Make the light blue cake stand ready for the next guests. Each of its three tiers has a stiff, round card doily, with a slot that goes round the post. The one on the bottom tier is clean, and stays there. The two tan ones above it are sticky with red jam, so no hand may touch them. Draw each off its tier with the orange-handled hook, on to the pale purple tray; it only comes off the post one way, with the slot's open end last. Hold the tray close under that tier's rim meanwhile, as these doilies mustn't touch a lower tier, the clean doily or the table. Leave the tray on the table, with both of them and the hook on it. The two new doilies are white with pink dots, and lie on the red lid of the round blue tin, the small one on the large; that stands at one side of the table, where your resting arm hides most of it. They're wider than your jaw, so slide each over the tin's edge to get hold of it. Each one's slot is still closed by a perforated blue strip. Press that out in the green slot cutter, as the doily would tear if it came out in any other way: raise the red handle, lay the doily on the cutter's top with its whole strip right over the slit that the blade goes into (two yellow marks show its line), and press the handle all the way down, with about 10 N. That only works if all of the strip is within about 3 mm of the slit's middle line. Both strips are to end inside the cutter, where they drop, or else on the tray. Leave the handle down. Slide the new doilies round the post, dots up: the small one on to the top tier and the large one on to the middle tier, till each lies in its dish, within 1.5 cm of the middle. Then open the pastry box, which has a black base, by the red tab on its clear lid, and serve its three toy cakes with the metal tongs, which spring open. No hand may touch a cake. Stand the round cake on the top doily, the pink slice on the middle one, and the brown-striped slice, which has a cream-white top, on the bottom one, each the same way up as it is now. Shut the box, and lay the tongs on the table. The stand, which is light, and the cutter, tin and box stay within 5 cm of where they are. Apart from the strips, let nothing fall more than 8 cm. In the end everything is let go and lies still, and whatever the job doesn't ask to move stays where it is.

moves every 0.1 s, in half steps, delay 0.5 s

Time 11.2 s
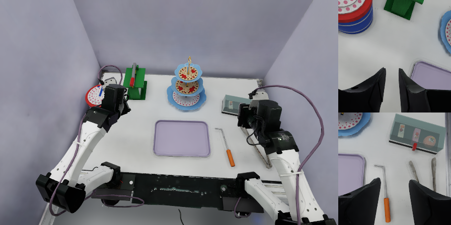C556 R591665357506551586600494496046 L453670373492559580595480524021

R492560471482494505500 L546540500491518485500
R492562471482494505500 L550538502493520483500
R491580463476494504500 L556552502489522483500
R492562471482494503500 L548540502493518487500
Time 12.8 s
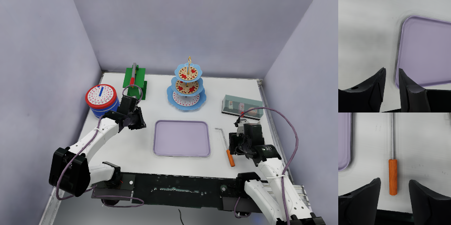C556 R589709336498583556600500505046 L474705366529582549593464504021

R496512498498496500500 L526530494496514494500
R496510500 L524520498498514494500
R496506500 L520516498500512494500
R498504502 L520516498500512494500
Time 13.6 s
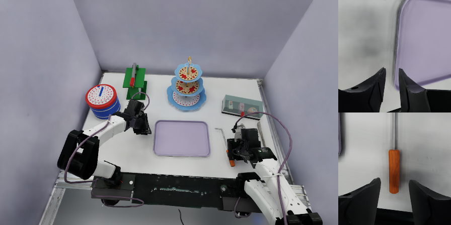C556 R590716333497586551600501506046 L479716363536586537592461500021

L514504499502508496500
L512500499502508496500
L512500499504508496500
L512500499504508496500
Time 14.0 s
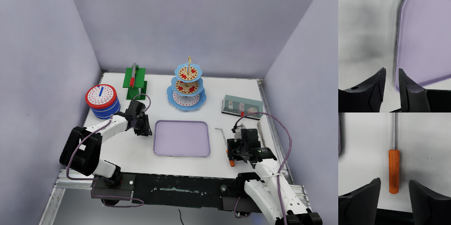C556 R590716334497586551600501506046 L480719363537587533592460500021

L512500499504508498500
L510498499502506498500
L508498501
hold
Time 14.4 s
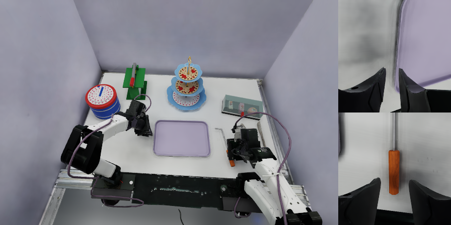C556 R590716334497586551600500506046 L480720363538587532592460500021

hold
hold
hold
hold
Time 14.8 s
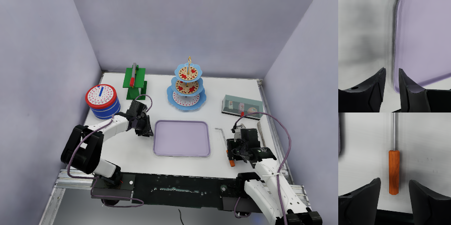C556 R590716334497586551600500506046 L481720362540586532591459497021

R499508512502500502500 L509506509504498498500
R498516522506500502500 L517514517508498495500
R498516522506500502500 L515512515508498495500
R499520516 L513520507
R499518514502500500500 L508522499500496500500
R501522510 L508526497
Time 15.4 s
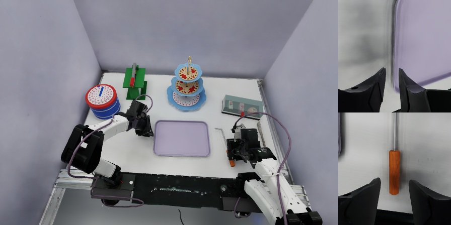C556 R589716334496586551600500507046 L482720362540586532591459496021

R501514508 L504522496496496502500
R500514506 L500520496498494502500
R500510506502502500500 L498520496498494502500
R500516504500502500500 L500522496498494502500
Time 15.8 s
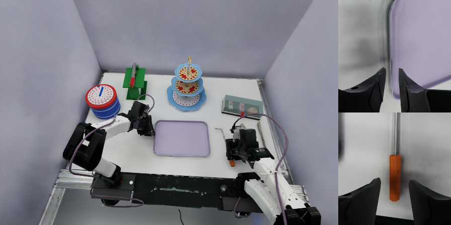C556 R589720335496585552600501507046 L484722364542584534590457493021

R500518502 L500524494496494502500
R500518502498502500500 L498522496496494502500
R500510504 L496516498498494502500
R500502506 L494512498498492502500
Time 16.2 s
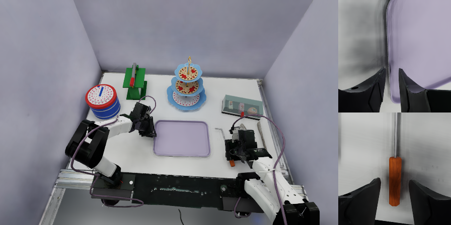C556 R589722336496586552600501507046 L486725364543584533590457493021

R500498506 L494510498498492502500
R500498504 L494508496498494502500
L492508497498494504500
L492508497498494504500
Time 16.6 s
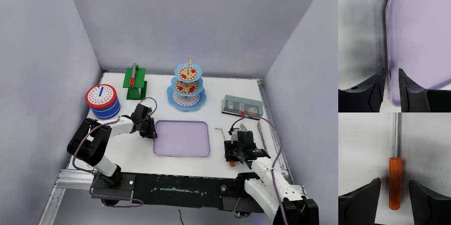C556 R589726335495586550600501508046 L487727363543585532590457493021

L494508496498494504500
L494506498
L496502500
hold
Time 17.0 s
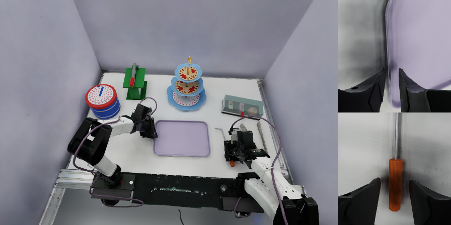C556 R589726336495586551600501508046 L487727363543584532590457493021

hold
R502498502500502500460 L498500500500500500480
R502498502500502500460 L500500498500500500480
R502498502500500500468 L500500498500502500488
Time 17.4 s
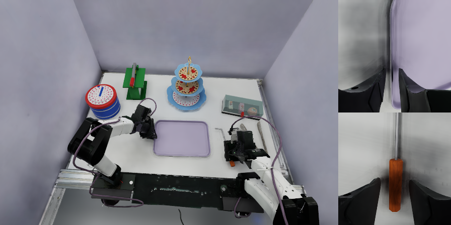C556 R589726336495586551600501508046 L486728363541585532591458495021

R500498502500500500482
R500498502500500500482
R502498502500500500482
hold
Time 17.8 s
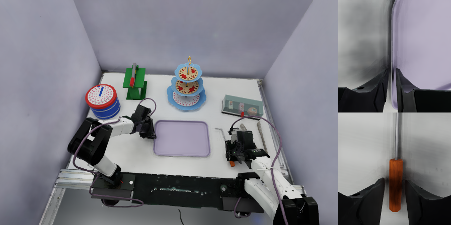C556 R589726336495586551600501507019 L486728363541585533591458496004

hold
R502484502 L500480496
R502472502 L500462494
R504442502 L503450492496496500497
R506420502502498500490 L512440495494490500497
R506426498 L518440503496490498497
R506426502503486492490 L537434517500486496497
R506432506503478486490 L552428524504482494497
R506446506501478486490 L552432528507484491497
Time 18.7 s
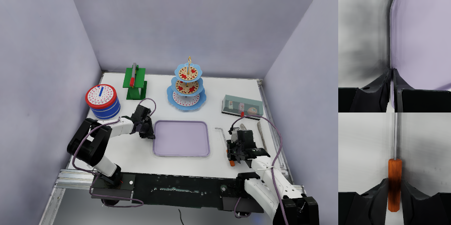C556 R589724336496586550600501507019 L485728362539586532591460496004

R506444522509476483490 L557432532507484489497
R505446534515474483490 L555436532505484490497
R505444542517474483490 L557436532505484490497
R502432554523470480490 L565434533505484490497
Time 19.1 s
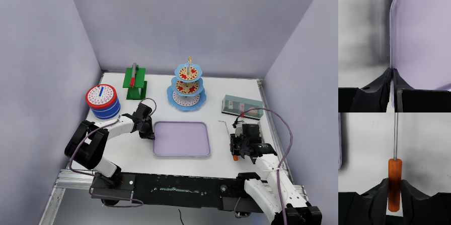C556 R590711339497584555600500507019 L486724359535589529593463500004

R501424562527468480490 L562436529505484490497
R499426560529470480490 L558440528503484492497
R497420564531470482490 L558438528505484492497
R495418567533468481490 L560438529505484492497
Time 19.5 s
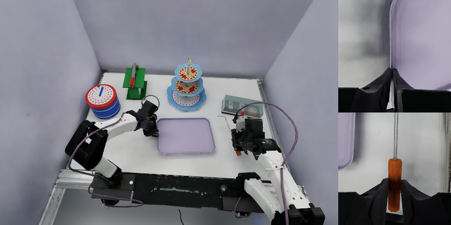C556 R591703343496581558599493515019 L492718361533589532593464504004

R495420565531468482490 L558440528505484490497
R493414569533468481490 L560438527505484490497
R495412569533468481490 L560436527505484490497
R495416565533470483490 L558436528505484490497
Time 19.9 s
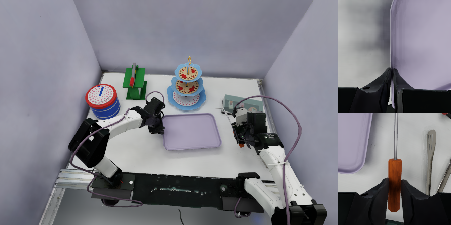C556 R591693351496575566595482526019 L499713363531589534593464508004

R495410567535468483490 L562434527505486490497
R495406567537468481490 L562434527505484490497
R495410565535470483490 L558436526505486490497
R493410569537470481490 L558434526505486490497
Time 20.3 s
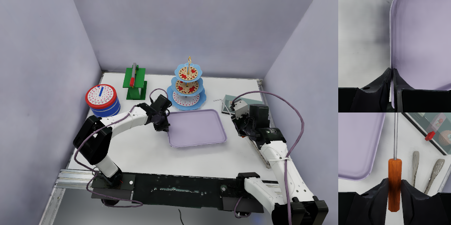C556 R590685358493569572590473535019 L505709364529589535593465512004

R491408571539470481490 L556434526505486490497
R491416565537472483490 L552438526505488490497
R488414573541470481490 L550438530507490489497
R486414577542468479490 L549438532507490489497
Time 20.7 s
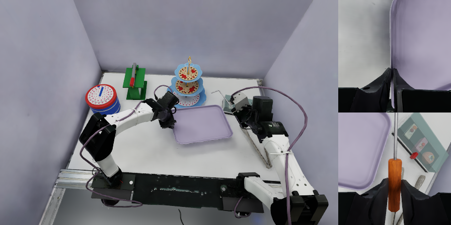C556 R590674368488560579582461543019 L513703366528589536592465516004

R487424567539472481490 L541442531507492489497
R484424573543470481490 L539440537507492487497
R480424578546468478490 L535440539507494487497
R481430564541472483490 L531446538507494487497
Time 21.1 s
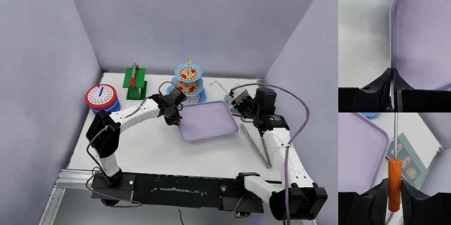C556 R590667375483553583575451546019 L518699368527589537592465518004

R478436572545470480490 L524446546507496487497
R474438576548468478490 L516446549507496487497
R467442591552462474490 L511444563507496487497
R463454597552460472490 L508442574509496487497
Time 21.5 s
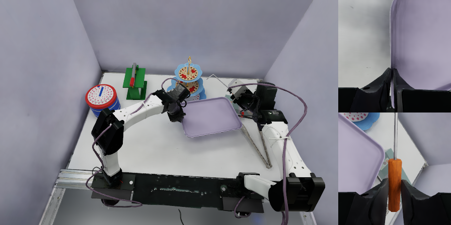C556 R588661386476543587564439547019 L522695371526589538592465519004

R463456595554458470490 L504442574509496487497
R463448593556458470490 L506442572509498487497
R467442591556460470490 L508450550507500487497
R470438585554464472490 L512456531507502487497
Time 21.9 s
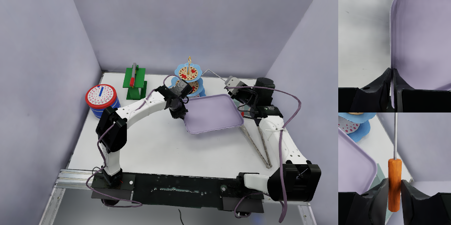C556 R585659397468533589552428545019 L523693375526589539591464520004

R477442564546472478490 L515462515505502488497
R484450549538482479490 L517462513505502488497
R491456539531490480490 L519460513507502487497
R495458537527494482490 L519460515507500487497
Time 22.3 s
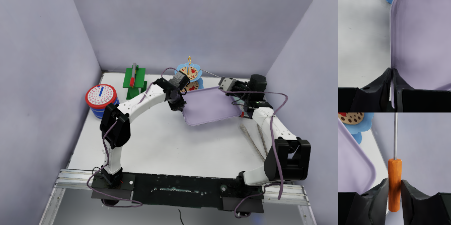C556 R581663409457526586537418543019 L522690384526588540590464522004

R500464530523498484490 L517462515507500487497
R502470522519508482490 L513474511505500490497
R503472518516518479490 L507486508504500494497
R495468514516518479490 L503494508
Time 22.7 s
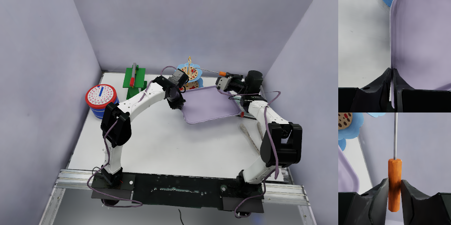C556 R579663420449518584524409534019 L521689385526588540591464522004

R487466511517514481490 L503494508
R487468509515510483490 L503494508
R489470507513508487490 L502496506
R489470507513506489490 L502496504
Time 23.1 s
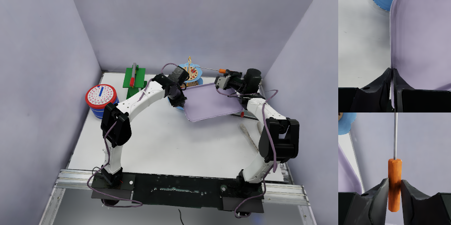C556 R580663424451517586519406530019 L523686386530586541589460520004

R490470505511504493490
R492472505510502495490
R494470504510502495490
R494470504510500495490
